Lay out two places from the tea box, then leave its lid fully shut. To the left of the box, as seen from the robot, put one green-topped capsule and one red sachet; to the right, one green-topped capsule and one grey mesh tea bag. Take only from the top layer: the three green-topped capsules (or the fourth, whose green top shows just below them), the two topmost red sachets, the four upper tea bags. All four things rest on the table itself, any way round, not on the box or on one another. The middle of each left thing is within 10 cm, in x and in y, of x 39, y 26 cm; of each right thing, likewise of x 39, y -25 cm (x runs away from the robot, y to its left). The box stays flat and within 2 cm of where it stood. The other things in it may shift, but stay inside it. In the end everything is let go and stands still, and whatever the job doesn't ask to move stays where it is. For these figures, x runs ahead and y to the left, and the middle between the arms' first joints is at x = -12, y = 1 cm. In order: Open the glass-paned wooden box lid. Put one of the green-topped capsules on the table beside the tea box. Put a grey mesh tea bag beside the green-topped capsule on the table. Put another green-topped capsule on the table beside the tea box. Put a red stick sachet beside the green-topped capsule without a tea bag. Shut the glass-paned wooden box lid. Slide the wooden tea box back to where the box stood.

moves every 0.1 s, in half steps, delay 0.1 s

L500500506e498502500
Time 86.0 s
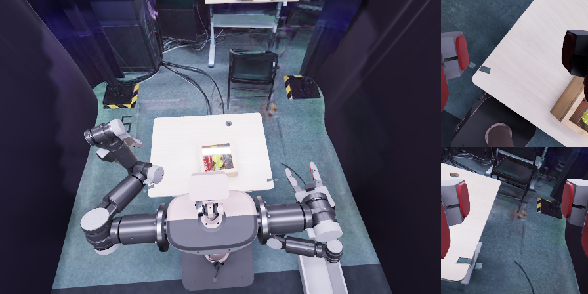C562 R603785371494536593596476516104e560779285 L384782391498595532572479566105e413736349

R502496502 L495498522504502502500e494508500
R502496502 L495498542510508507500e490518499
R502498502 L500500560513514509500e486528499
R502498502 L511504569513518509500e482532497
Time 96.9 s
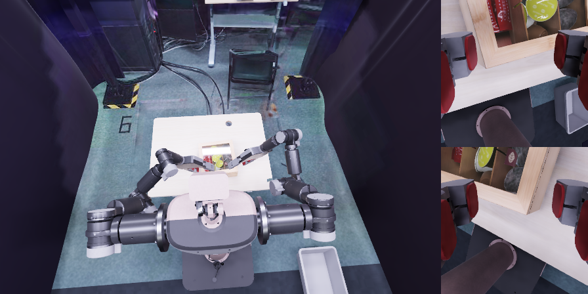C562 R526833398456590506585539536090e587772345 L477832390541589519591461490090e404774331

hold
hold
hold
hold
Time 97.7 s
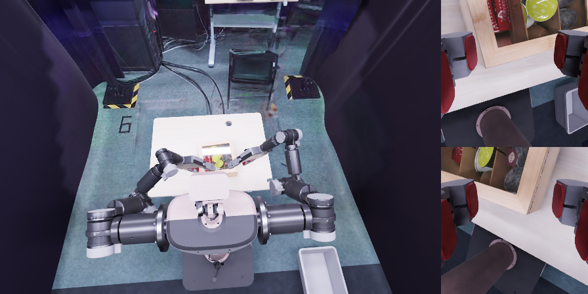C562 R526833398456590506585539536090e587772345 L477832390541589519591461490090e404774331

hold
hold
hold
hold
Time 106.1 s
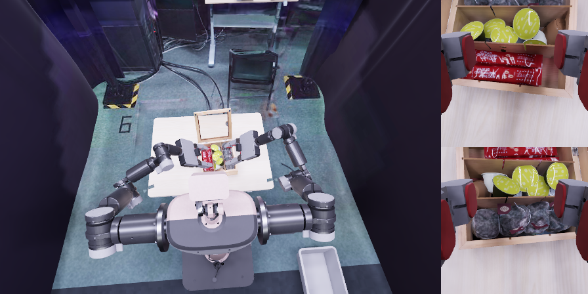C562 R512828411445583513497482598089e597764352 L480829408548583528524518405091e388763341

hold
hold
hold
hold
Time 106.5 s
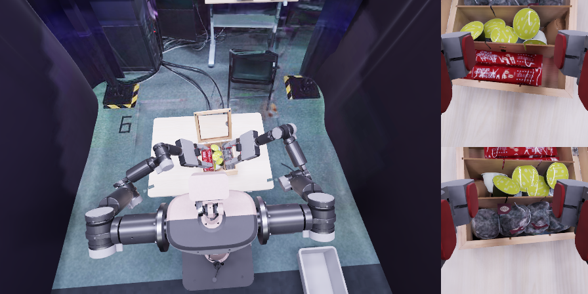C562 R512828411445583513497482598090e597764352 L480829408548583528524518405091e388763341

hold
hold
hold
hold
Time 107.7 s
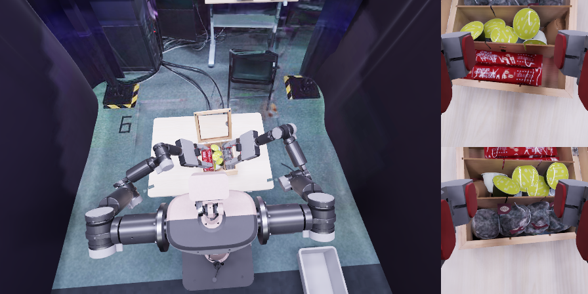C562 R512828411445583513497482598090e597764352 L480829408548583528524518405091e388763341

hold
hold
hold
hold
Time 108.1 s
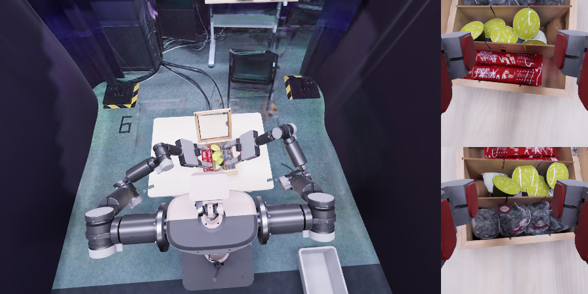C562 R512828411445583513497482598090e597764352 L480829408548583528524518405091e388763341

hold
hold
hold
hold
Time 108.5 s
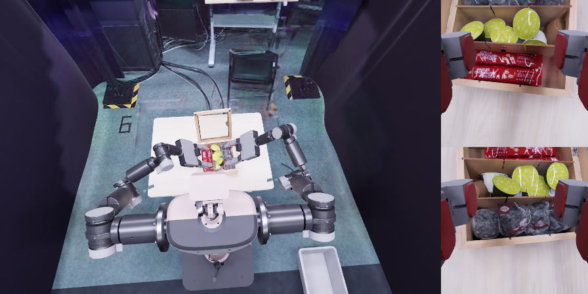C562 R512828411445583513497482598088e597764352 L480829408548583528524518405091e388763341

hold
hold
hold
hold
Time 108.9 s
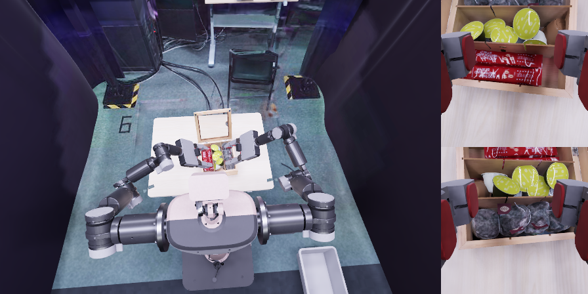C562 R512828411445583513497482598090e597764352 L480829408548583528524518405091e388763341

hold
hold
hold
hold
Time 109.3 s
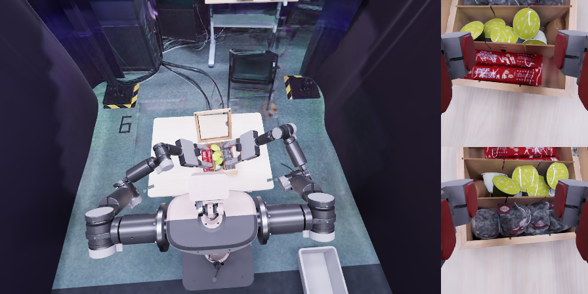C562 R512828411445583513497482598088e597764352 L480829408548583528524518405091e388763341

hold
hold
hold
hold
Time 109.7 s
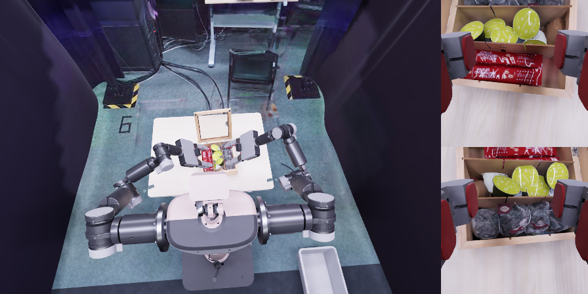C562 R512828411445583513497482598090e597764352 L480829408548583528524518405091e388763341

hold
hold
hold
hold
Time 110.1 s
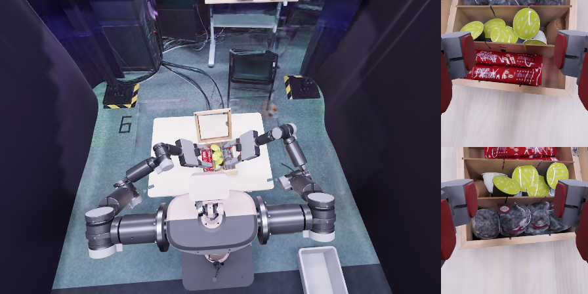C562 R512828411445583513497482598089e597764352 L480829408548583528524518405091e388763341

hold
hold
hold
hold
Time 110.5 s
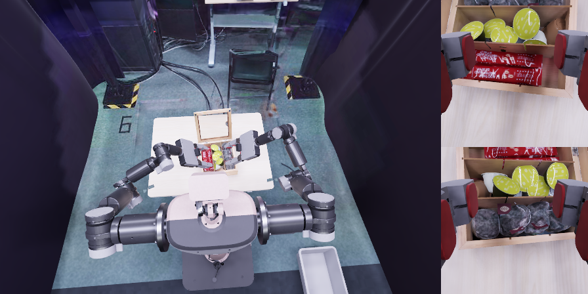C562 R512828411445583513497482598090e597764352 L480829408548583528524518405091e388763341

hold
hold
hold
hold
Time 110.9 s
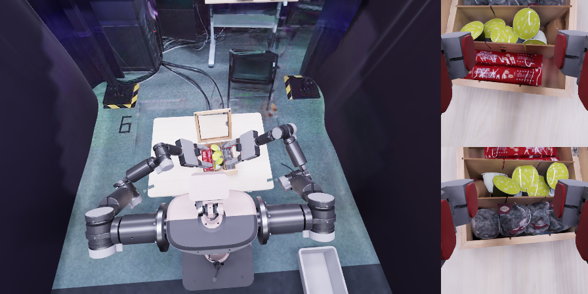C562 R512828411445583513497482598089e597764352 L480829408548583528524518405091e388763341

hold
hold
hold
hold
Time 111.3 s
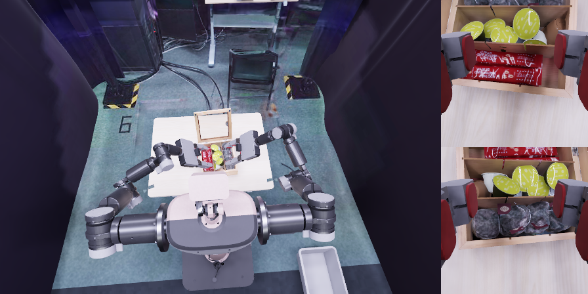C562 R512828411445583513497482598090e597764352 L480829408548583528524518405091e388763341

hold
hold
hold
hold
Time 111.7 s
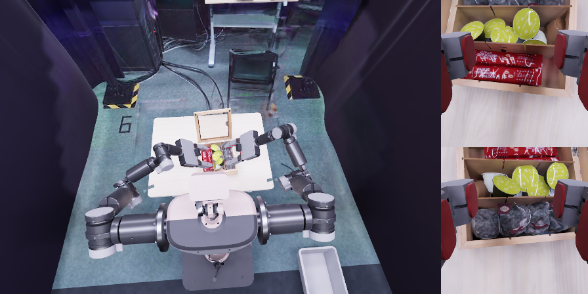C562 R512828411445583513497482598089e597764352 L480829408548583528524518405091e388763341

hold
hold
hold
hold
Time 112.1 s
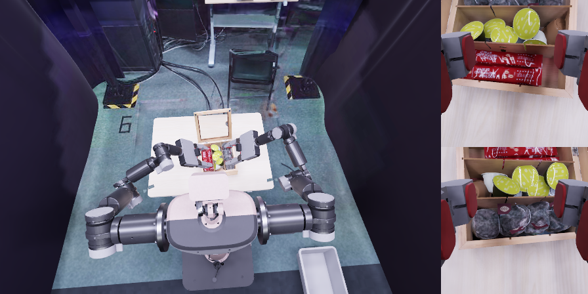C562 R512828411445583513497482598091e597764352 L480829408548583528524518405091e388763341

hold
hold
hold
hold
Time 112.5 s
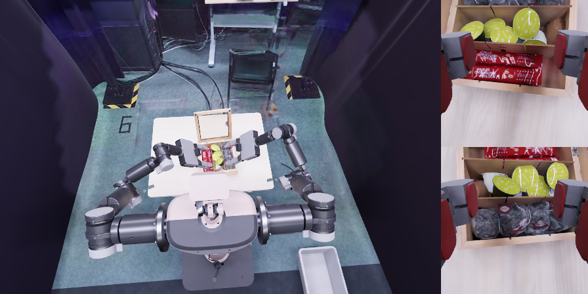C562 R512828411445583513497482598089e597764352 L480829408548583528524518405091e388763341

hold
hold
hold
hold
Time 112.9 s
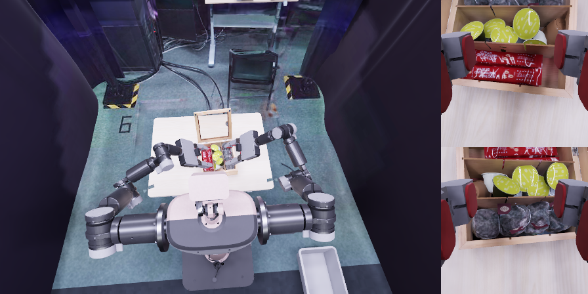C562 R512828411445583513497482598090e597764352 L480829408548583528524518405091e388763341

hold
hold
hold
hold
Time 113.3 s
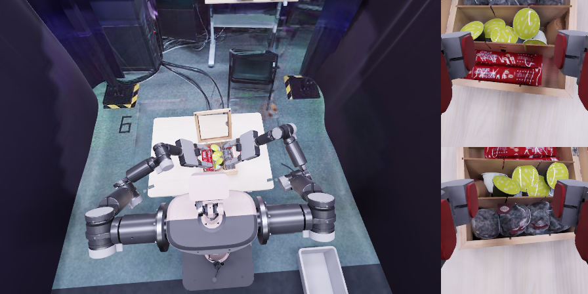C562 R512828411445583513497482598090e597764352 L480829408548583528524518405091e388763341

hold
hold
hold
hold
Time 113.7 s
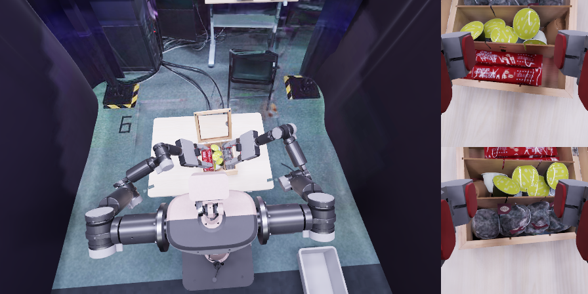C562 R512828411445583513497482598090e597764352 L480829408548583528524518405091e388763341

hold
hold
hold
hold
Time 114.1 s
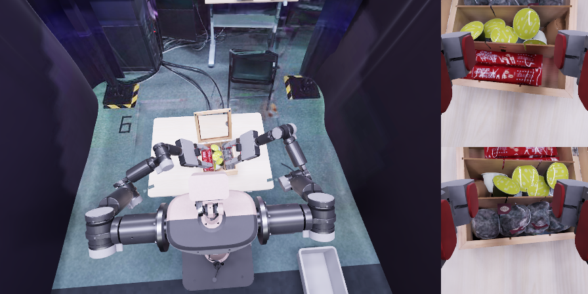C562 R512828411445583513497482598090e597764352 L480829408548583528524518405091e388763341

hold
hold
hold
hold
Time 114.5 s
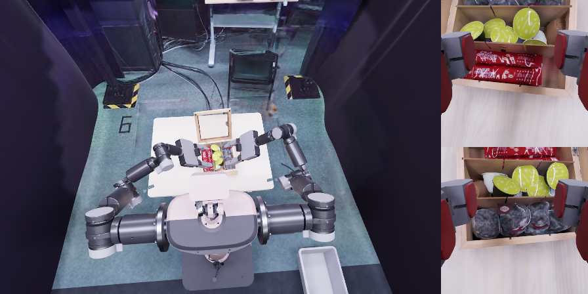C562 R512828411445583513497482598090e597764352 L480829408548583528524518405091e388763341

hold
R474516496495504492483
R449532491489508483480
R439532490491504483500
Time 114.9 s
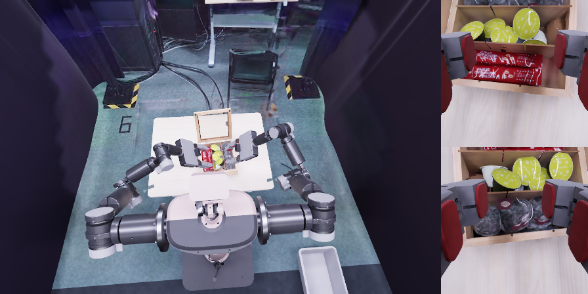C562 R510831411450586512499486599069e594762354 L480829408548583528524518405091e388763341

R446536492491504483500
R466536496495502490500
R478538499e489482509
R490524499e506492506
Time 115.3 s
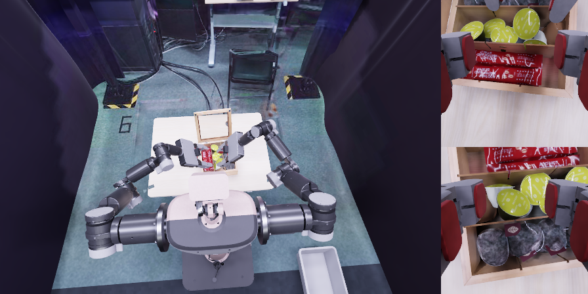C562 R499838410458590509500490600071e581755358 L480829408548583528524518405091e388763341

R504510500
hold
hold
hold
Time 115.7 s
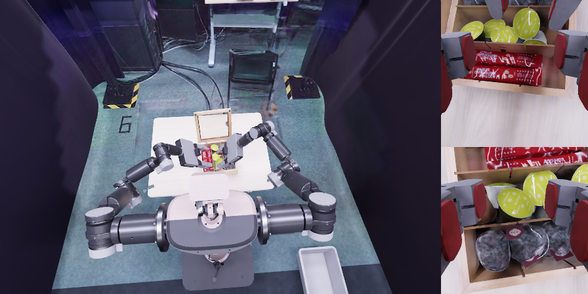C562 R499841410458590508500491600070e581754358 L480829408548583528524518405091e388763341

hold
hold
hold
hold
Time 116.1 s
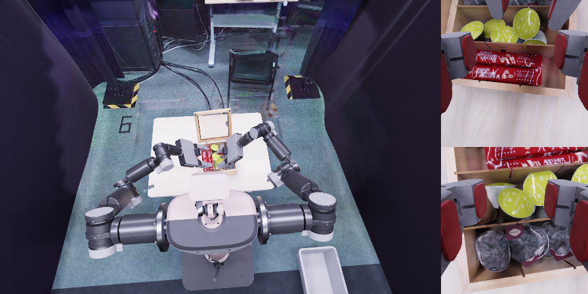C562 R499841410458590508500491600069e581754358 L480829408548583528524518405091e388763341

hold
hold
hold
hold
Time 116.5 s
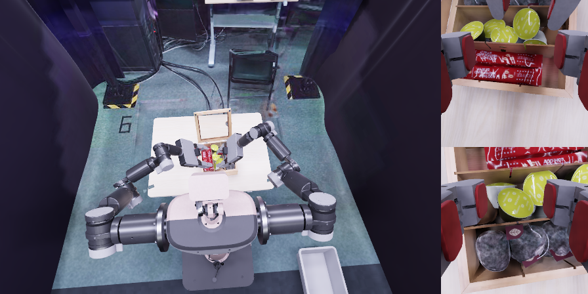C562 R499841410458590508500491600070e581754358 L480829408548583528524518405091e388763341

hold
hold
hold
hold
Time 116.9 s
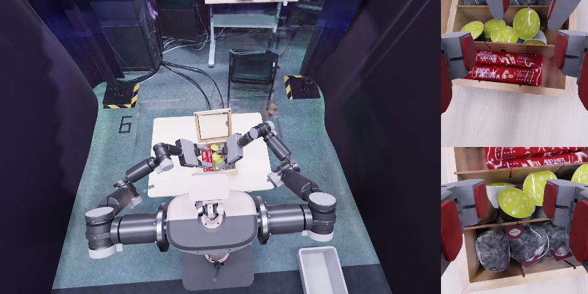C562 R499841410458590508500491600070e581754358 L480829408548583528524518405091e388763341

hold
hold
hold
hold
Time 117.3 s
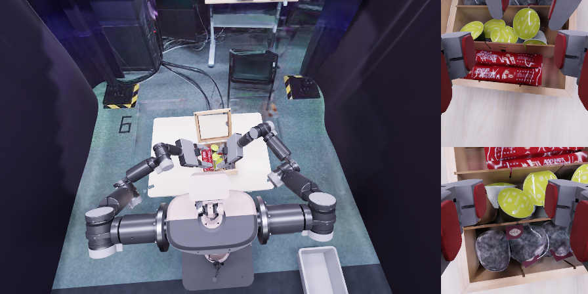C562 R499841410458590508500491600071e581754358 L480829408548583528524518405091e388763341

hold
hold
hold
hold
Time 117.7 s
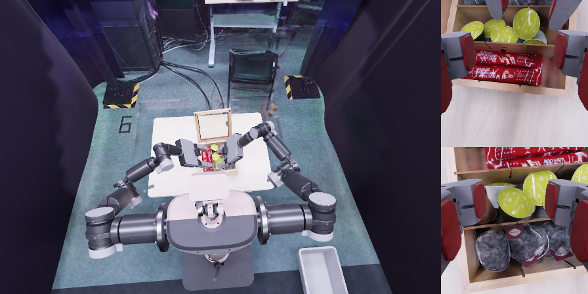C562 R499841410458590508500491600071e581754358 L480829408548583528524518405091e388763341

hold
hold
hold
hold
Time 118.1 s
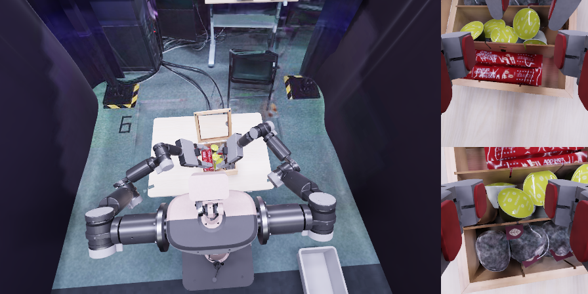C562 R499841410458590508500491600069e581754358 L480829408548583528524518405091e388763341

hold
hold
hold
hold
